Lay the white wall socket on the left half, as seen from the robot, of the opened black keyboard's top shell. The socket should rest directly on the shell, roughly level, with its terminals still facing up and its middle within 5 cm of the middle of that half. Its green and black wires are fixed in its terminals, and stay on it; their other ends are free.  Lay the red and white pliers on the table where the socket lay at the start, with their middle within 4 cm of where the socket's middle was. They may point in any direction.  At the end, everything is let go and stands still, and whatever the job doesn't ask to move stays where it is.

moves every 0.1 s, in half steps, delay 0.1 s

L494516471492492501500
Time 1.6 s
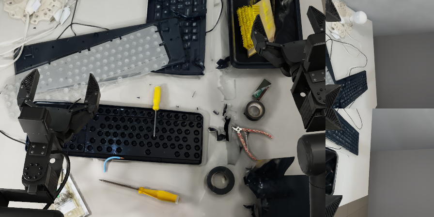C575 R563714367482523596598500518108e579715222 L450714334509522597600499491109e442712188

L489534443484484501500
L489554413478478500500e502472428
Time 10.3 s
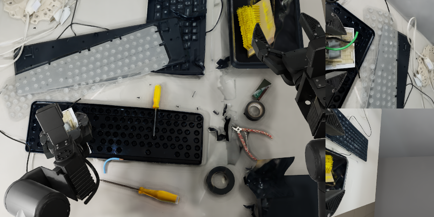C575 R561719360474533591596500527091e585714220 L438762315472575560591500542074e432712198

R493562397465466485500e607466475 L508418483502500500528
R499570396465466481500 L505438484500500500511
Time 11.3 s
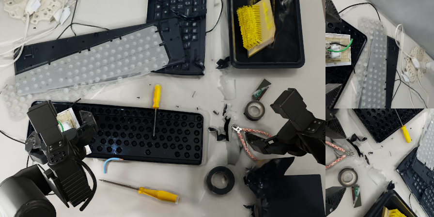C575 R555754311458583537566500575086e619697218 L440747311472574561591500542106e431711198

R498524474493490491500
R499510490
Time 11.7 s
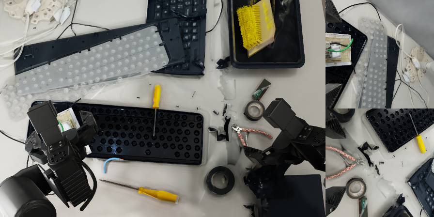C575 R554759306460586531562501579086e621695220 L440747311472575561591500542106e431711198

hold
hold
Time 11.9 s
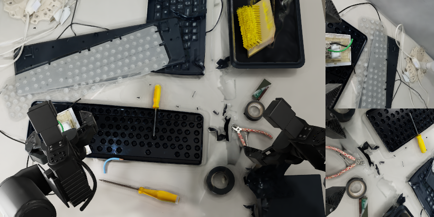C575 R555759306460587530562501579086e621695220 L440747311472574561591500542106e431711198

hold
R494518503496504496478 L498466518514502503500
R485536509495506492478 L499432534526504504500
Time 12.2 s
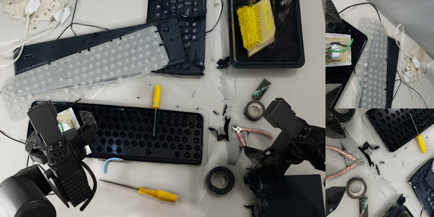C575 R555760306461587530562501578084e620696221 L439746312472573562591500542106e431711198

R477544512495504494482 L502402548536504505500
R479546512496502496493 L501390556542504506500
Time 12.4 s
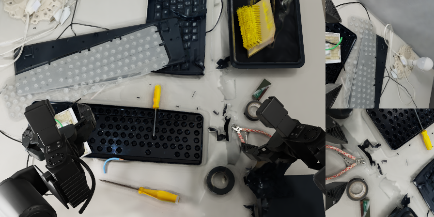C575 R553764307464589529564500577068e617698223 L439738316471566570591497541106e429710197

R487538509 L505384559542506504500
R487528507 L503388554540506503500
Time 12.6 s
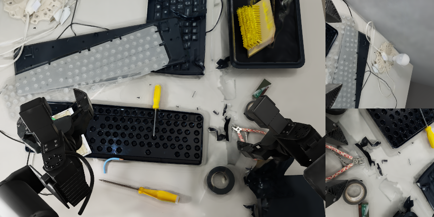C575 R552768308466590528564500577065e615700225 L439727322471554579592493539106e428710197

R494514503 L502404548536502503500
R498510496 L503424538528502502500
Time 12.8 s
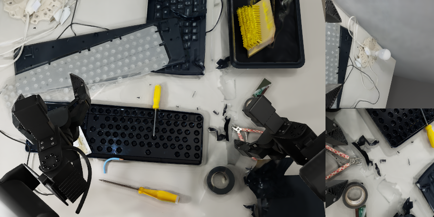C575 R551770309466590529564500577065e614700226 L439716328472542586593489536106e426709198

L504458520514502501500
L501482508
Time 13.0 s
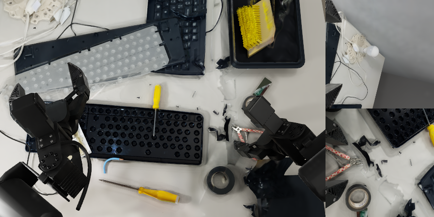C575 R551771309466590528564500577065e614700226 L439710331472535589593486535106e426709199

L502496502
hold
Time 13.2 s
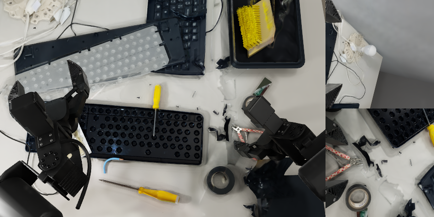C575 R551771309466590528564500577065e614700226 L439709331472534590593486534106e426709199

hold
hold
R500500502500500500460
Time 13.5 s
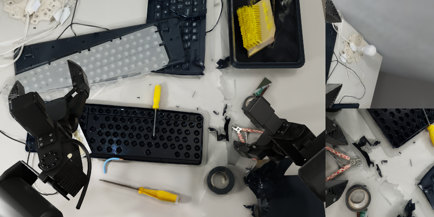C575 R551771309466590528564500577065e614700226 L439709331472534590593486534106e426709200

R500500502500500500460
R500498502500500500460
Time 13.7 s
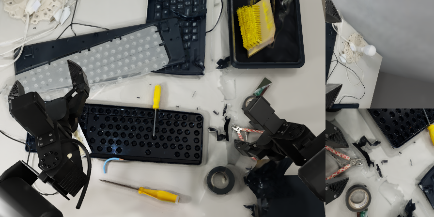C575 R551771309466590528564500577047e614700226 L439709331472534590593486534106e426709200

R504498502500502498462
R502498500498502500472
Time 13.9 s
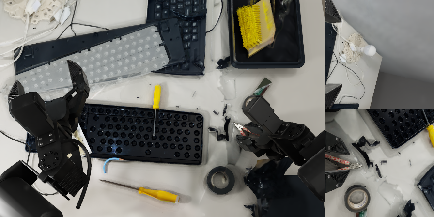C575 R550771309466590528564500577028e614701226 L439709331472534590593486534106e426709200

R500498500500500500473
R494484499500500500473
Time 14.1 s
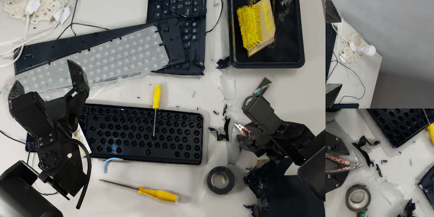C575 R551771309466590528565500576028e613701226 L439709331472534590593486534106e426709200

R490468499
R480448502
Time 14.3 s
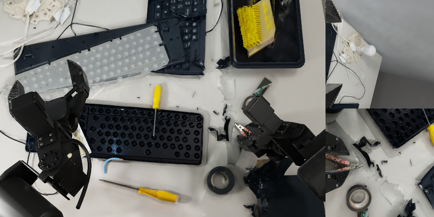C575 R550769308467590528565500576028e613701227 L439709331472534590593486534106e426709200

R476436504
R478442504e494498528
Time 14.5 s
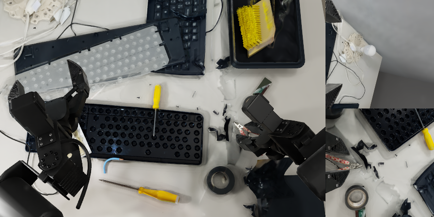C575 R549764308467590527565501576028e612701228 L439709331472534590593486534106e426709200

R484454505e496496524
R496474506
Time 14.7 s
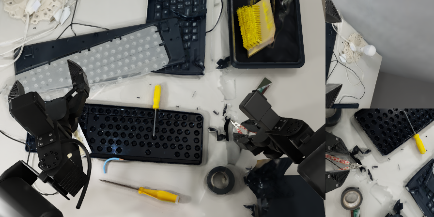C575 R547759308466590528565501576028e612701231 L439709331472534590593486534106e426709200

R496488506
hold
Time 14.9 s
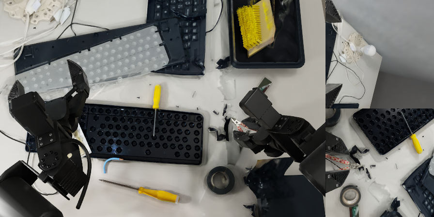C575 R546757308466590528565500576028e612701232 L439709331472534590593486534106e426709200

hold
hold
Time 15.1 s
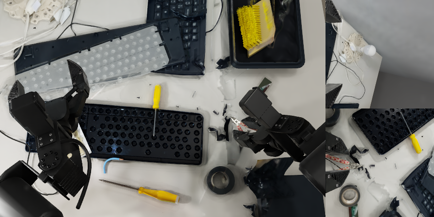C575 R546757309466590528565500576028e611701232 L439709331472534590593486534106e426709200

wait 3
R473500490502496502490
R448500479504492504490
R415500467503488506490
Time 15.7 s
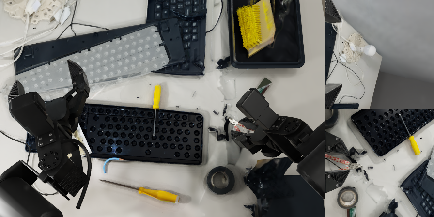C575 R543757308465589529564500577028e610702232 L439709331472534590593486534106e426709200

R397500463503486506490
R379498456503484508490
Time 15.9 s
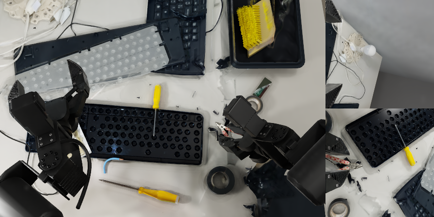C575 R535757305463588529560500580028e607704232 L439709331472534590593486534106e426709200

R375498455505482508490
R372498453505482510490
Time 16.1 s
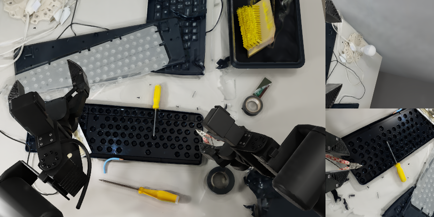C575 R523757300459587528556500583028e602706233 L439709331472534590593486534106e426709200

R372498453505482510490
R372500453505482510490
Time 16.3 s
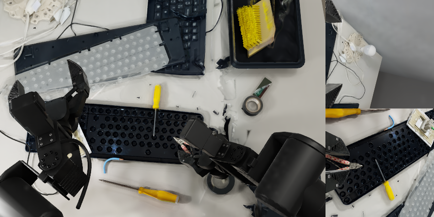C575 R510757296454585527551500586028e597708234 L439709331472534590593486534106e426709200

R372500453505482510490
R374500453503482510490
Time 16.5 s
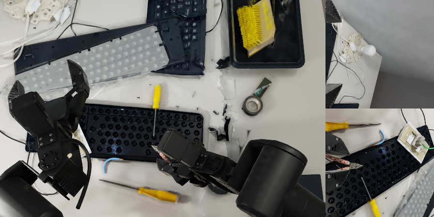C575 R497757292450582526546500589028e591710235 L439709331472534590593486534106e426709200

R374500453503482510490
R373500455505484510490
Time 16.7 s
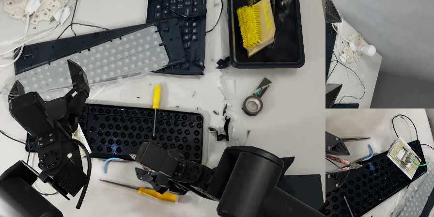C575 R485757287445580524540501592028e585712236 L439709331472534590593486534106e426709200

R374500451503482510490
R374500451503482510490
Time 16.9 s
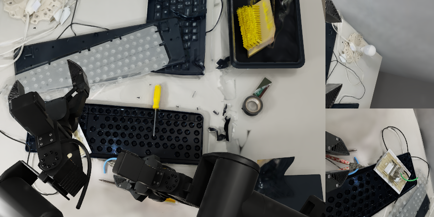C575 R472757283441578522535500594028e578712237 L439709331472534590593486534106e426709200

R375498455503482510490
R380504454503484508490e435490531
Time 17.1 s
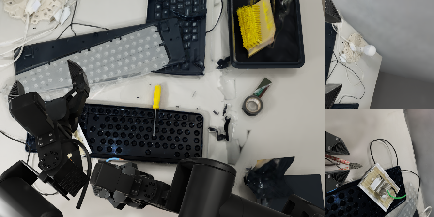C575 R460757278437575519529501596028e572713239 L439709331472534590593486534106e426709200

R383510458503484508490e437488531
R408524470503486508490
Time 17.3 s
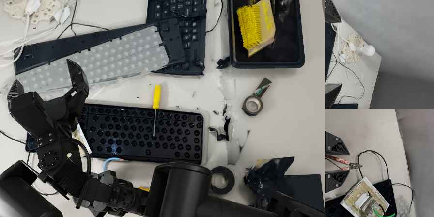C575 R448758273434573516524501597028e566712241 L439708331472534590593486534106e426709200

R436544478501490506490
R471554487
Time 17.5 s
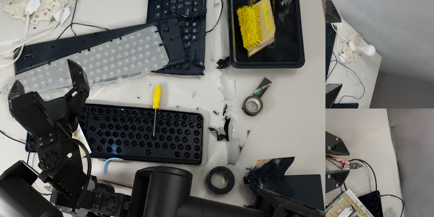C575 R439760271431571514520501598028e561711243 L439709331472534590593486534106e426709200

R487544491
R494522496
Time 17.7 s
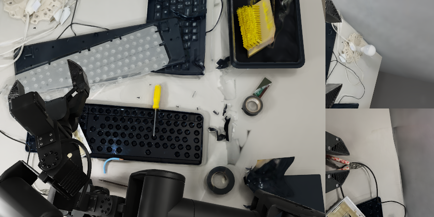C575 R436765270430571513519500598028e560711242 L439709331472534590593486534106e426709200

R498508496e501496510
R500504496e503496510
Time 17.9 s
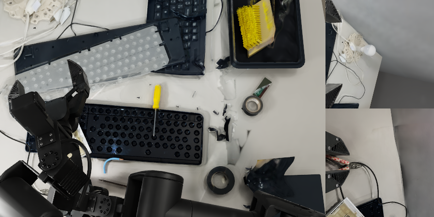C575 R436766270430570513519501598028e559711243 L439709331472534590593486534106e426709200

R502504500
R502504502
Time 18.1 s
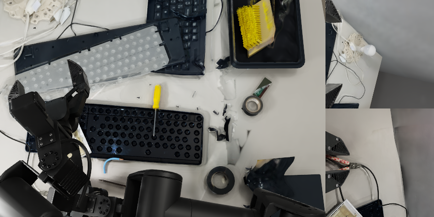C575 R436767269430571512518501598028e559710243 L439709331472534590593486534106e426709200

R502504500
hold
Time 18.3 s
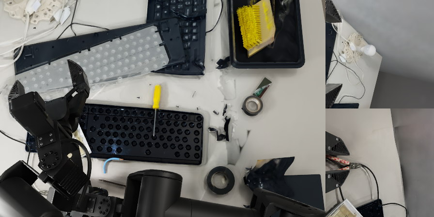C575 R436767269430571513518501598028e559710244 L439709331472534590593486534106e426709200

hold
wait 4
R502502500500500500540
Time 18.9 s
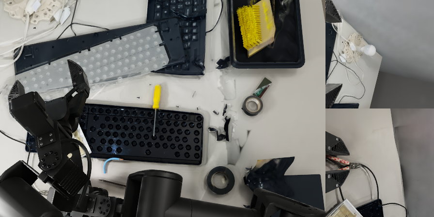C575 R436767269430570513518500598028e559710243 L439709331472534590593486534106e426709200

R502502500500500500540
R500500500500500500537
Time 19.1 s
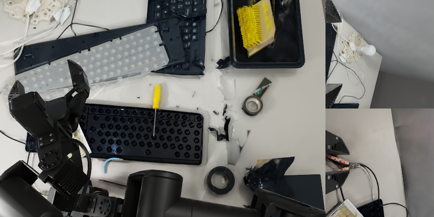C575 R436767269430571513518500598040e560710243 L439709331472534590593486534106e426709200

R496494500500500502519
R500472498500500502506
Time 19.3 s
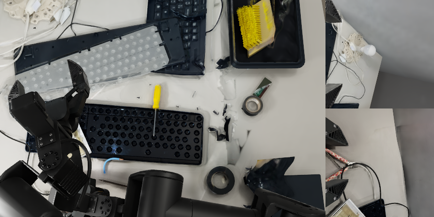C575 R436768269431571513519500598065e560711243 L439709331472534590593486534106e426709200

R506452499e508492521
R526436498e524494522
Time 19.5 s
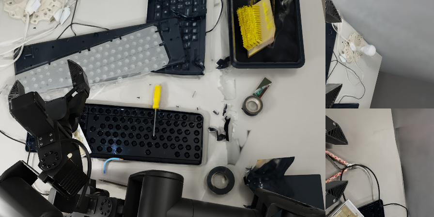C575 R437765268430571512518501598067e560710244 L439709331472534590593486534106e426709200

R526458506
R510482505
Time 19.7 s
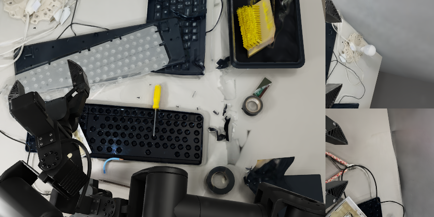C575 R439759268430571512518501598067e562710246 L439709331472534590593486534106e426709200

R502498504
R502500504
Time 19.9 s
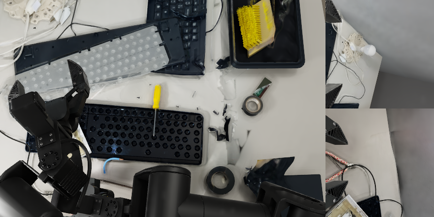C575 R440758268430570512518501598067e563710246 L439709331472534590593486534106e426709200

R502498504
R502498504
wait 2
